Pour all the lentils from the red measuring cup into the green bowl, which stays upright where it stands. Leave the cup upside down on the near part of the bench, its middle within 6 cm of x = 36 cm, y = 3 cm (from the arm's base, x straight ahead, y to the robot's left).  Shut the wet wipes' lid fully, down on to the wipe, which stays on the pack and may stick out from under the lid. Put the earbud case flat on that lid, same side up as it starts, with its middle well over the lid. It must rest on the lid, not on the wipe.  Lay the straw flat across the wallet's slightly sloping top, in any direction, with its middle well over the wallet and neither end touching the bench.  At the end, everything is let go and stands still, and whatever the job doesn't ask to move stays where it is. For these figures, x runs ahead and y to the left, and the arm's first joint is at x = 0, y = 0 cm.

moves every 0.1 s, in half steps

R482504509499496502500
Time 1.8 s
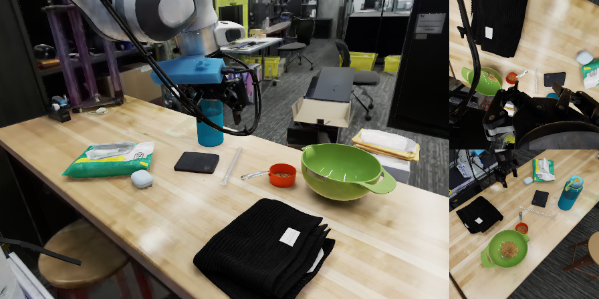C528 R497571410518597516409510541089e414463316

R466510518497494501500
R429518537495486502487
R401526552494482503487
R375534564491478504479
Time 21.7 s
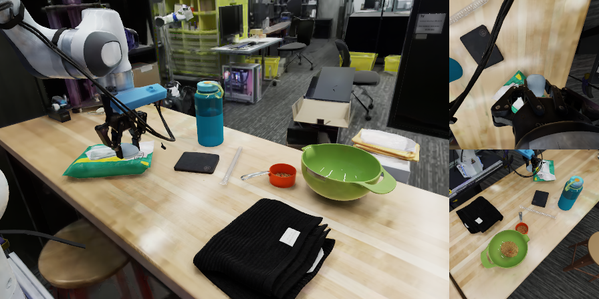C528 R433598433501600501440501420049e416466337

R414498606500418500490
R416510614498416499490
R422518620498414499490
R432524614498420499490
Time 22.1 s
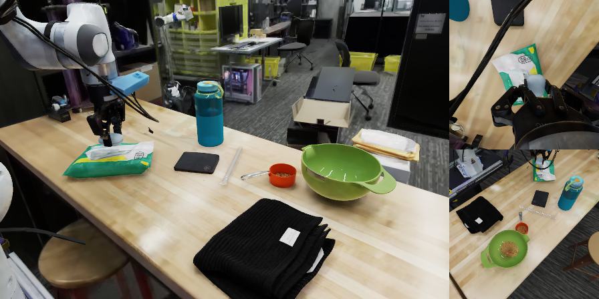C528 R419597447500600502479502402049e416468345

R439528608498428499490
R461542579499450497490
R480554552499470497490
R493556530499486497490
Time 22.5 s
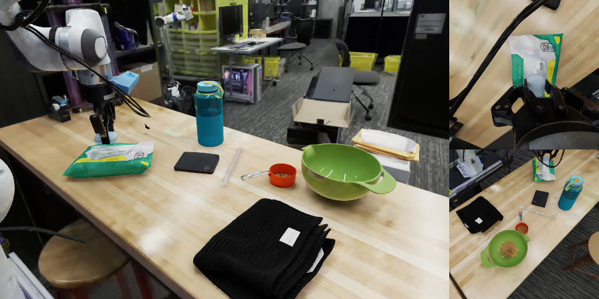C528 R412601457499600500504500400049e418473356

R501550521499492497490
R501534521504496497490
R501520521505496496490
R502512519506498497490
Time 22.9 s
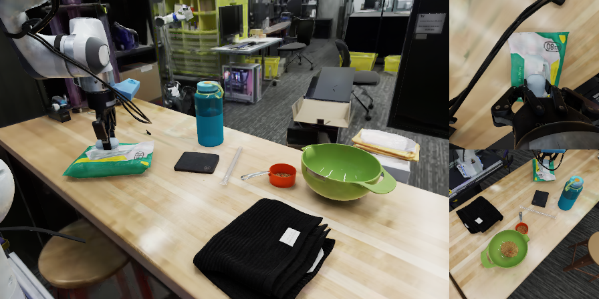C528 R412605457499600498506499400049e419475359

R502508517506498497490
R502508517506498497490
R501508516505498498490
R501510512
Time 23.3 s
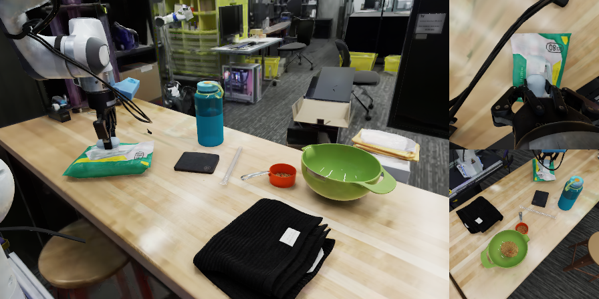C528 R412605458500600500507500400049e419475359

R500508509
R500506504
hold
hold
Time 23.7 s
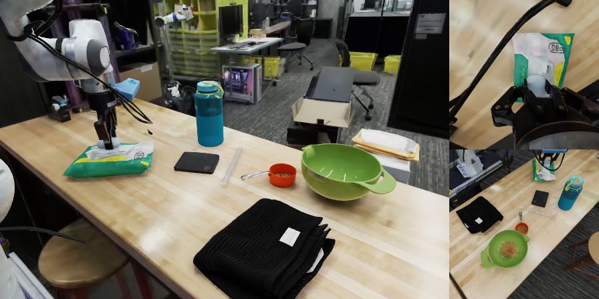C528 R412606459500600501508501400049e419475360

hold
hold
R500502500498502499522
R500502500498502499522
R500502500500502500522
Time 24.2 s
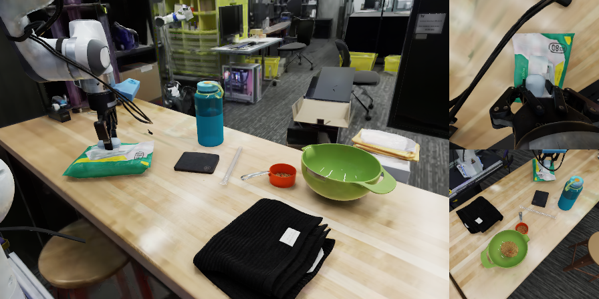C528 R413606459500600501507501400057e419475360

R499500497500502500514
hold
hold
hold
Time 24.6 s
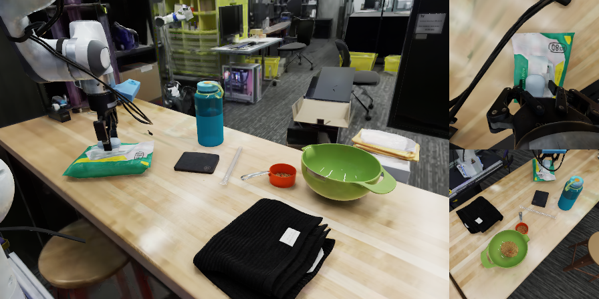C528 R413607459500600501507501400071e419475361

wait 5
R499474497
R499450497
R532436494500516500500
R564428486497534501500
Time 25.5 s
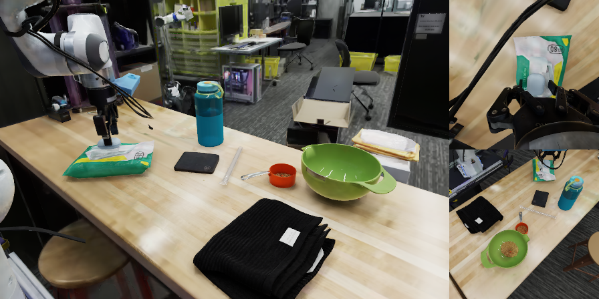C528 R413603460501600503505503400071e419474359

R609452476496560503493
R644480469496578503493
R658506465495590504491
R654522463495594504500
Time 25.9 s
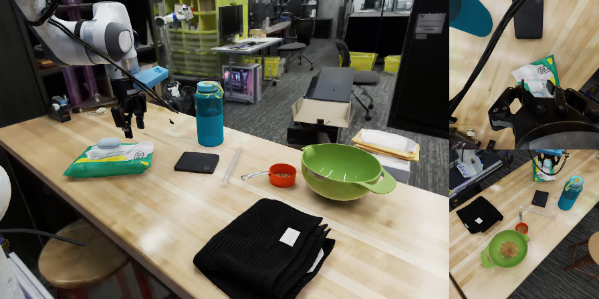C528 R436597458503600503465503406061e422472354

R645528464495596504493
R636528472497596505500
R631530478499596506493
R634530484501596507500
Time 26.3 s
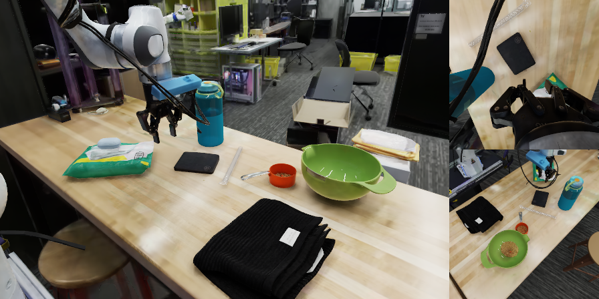C528 R458599452503600500425503434054e427473354

R640532491502596505494
R643532493502598505500
R647534495500598504492
R651536495500596504500
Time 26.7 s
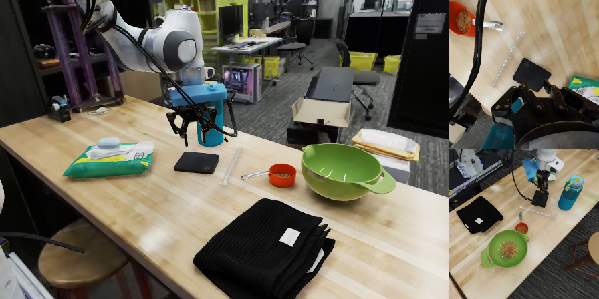C528 R480602449503600500402503479046e432476357

R644536496500590504494
R638536495499582506500
R607530497499564506500
R581526499499548506500
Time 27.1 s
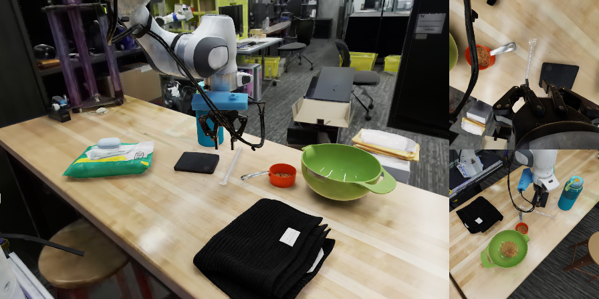C528 R499605447504600500401503515042e438480361

R545520505496530507500
R518516505496516507500
R502514505496508507500
R498512504497504505500
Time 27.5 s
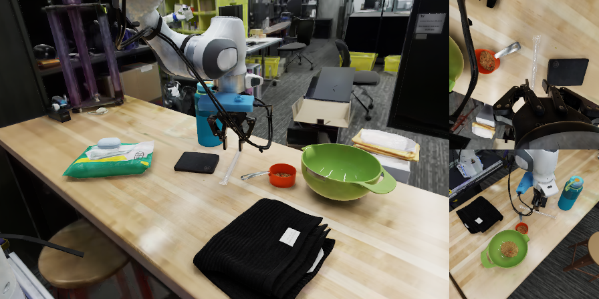C528 R505606448503600500404503527042e441483363

R496512500496502507500
R496512500496502507500
R497510501
R502508501
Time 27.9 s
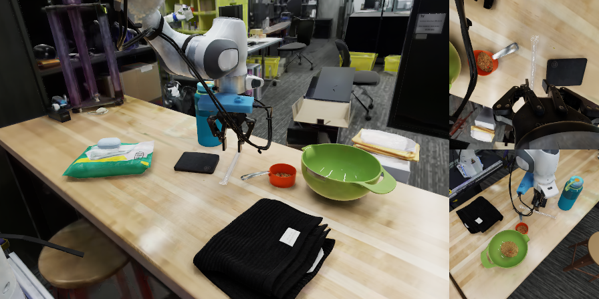C528 R504607448501600499404501528042e441484364

R502504501
hold
hold
R502498496
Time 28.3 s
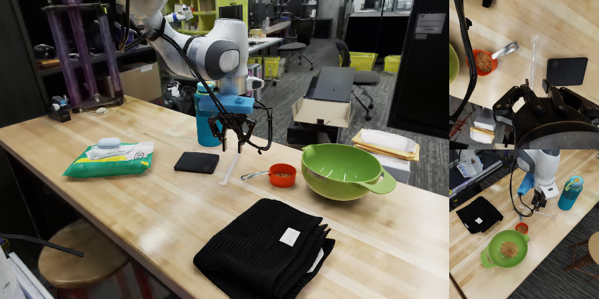C528 R505607448500600498404501529042e441485365

R502498496
hold
hold
hold
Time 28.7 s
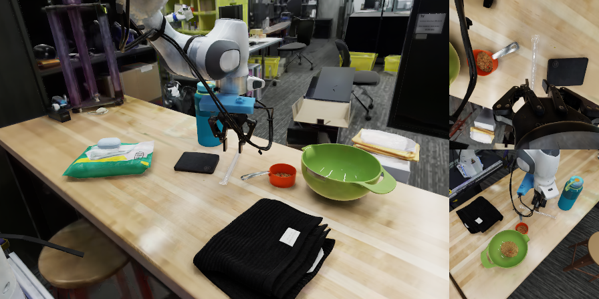C528 R505607448500600498404501528042e442485365

hold
hold
hold
R497518496
R498536495
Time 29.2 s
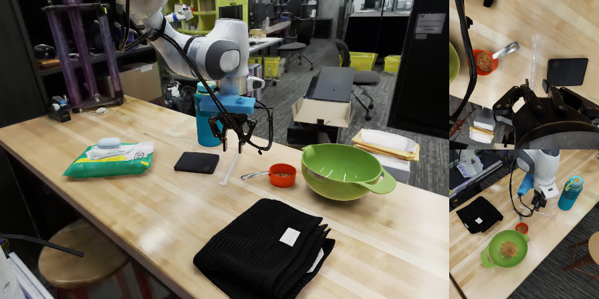C528 R505608448500600498404501528042e442485365

R498550495
R501558498503498499500
R504554502
R503548504
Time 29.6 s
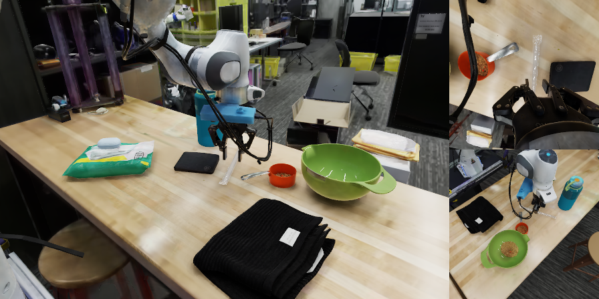C528 R505615446499600497404500527042e443487367

R502540505
R501536507
R499524506504500497476
R499516506504500497476
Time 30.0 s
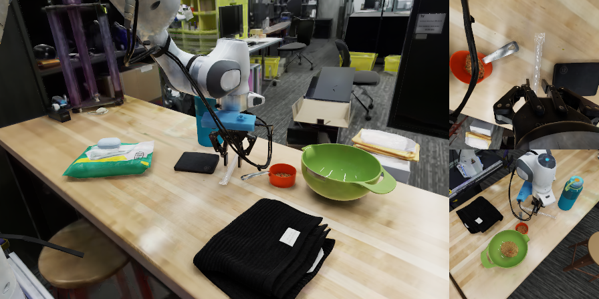C528 R505619446500600497404500527033e444489368

R499510506504500497480
R500508509504500497490
R500506509
R497508505
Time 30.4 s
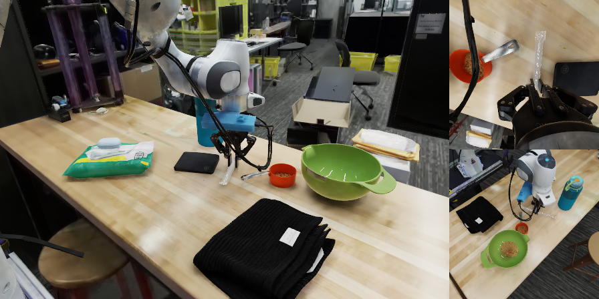C528 R505619447500600498404501527018e444489368

R496506503
R497504501
hold
hold
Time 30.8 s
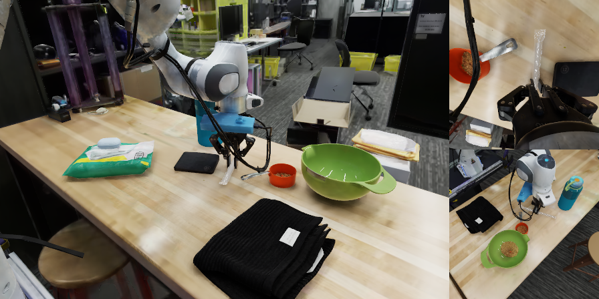C528 R505620447500600499404501527018e444489369

hold
R501498498500500500486
R501498498500500500486
R500498500500500500489
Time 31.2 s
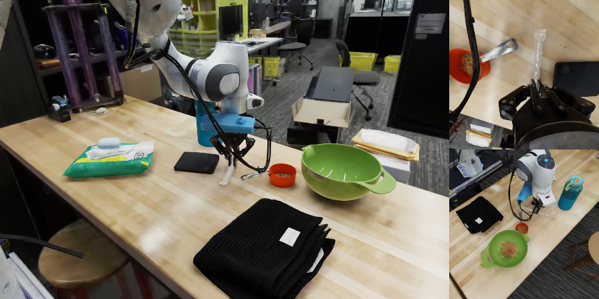C528 R505620447500600499404501527011e444489368

R500498500500500500494
R500498500500500500494
R500498500500500500494
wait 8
R500476500
R500452500
R476432503498518499490
R448418505497534501490
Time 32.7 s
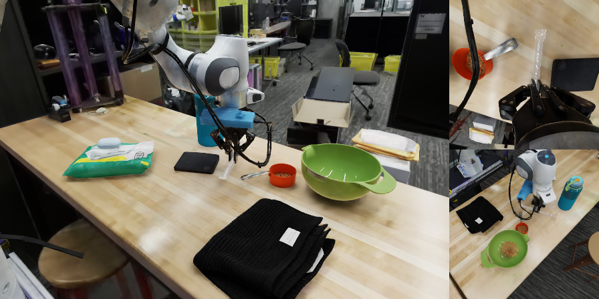C528 R505615449501600501405501531011e443487367

R406436508497558501490
R372460508496576500490
R361486502495582502490
R368502499495582502490
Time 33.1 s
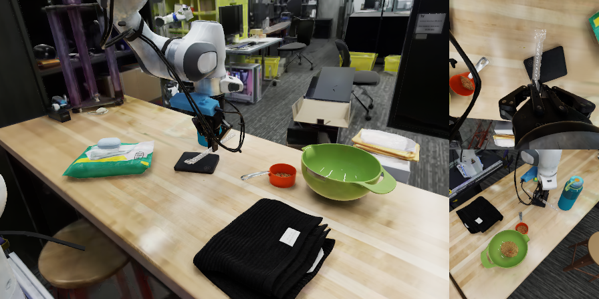C528 R490608453500600500418500558011e436482365

R410522492496562500490
R449538489498544499490
R482542486499526497490
R499542488500516500490
